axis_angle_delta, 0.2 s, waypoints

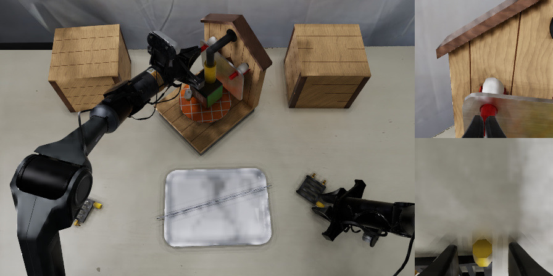R 235 -272 16, 36 47 -81, -78 62 1, 32. L 561 39 202, 73 -65 -21, -66 -75 0, 0. Camera 4 6 852, 45 0 -89, 0 -100 -1

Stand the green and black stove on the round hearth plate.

right gripper: 3.2
left position: -0.7 0.6 -0.1; rotation: -0.94 0.26 -0.20 0.4
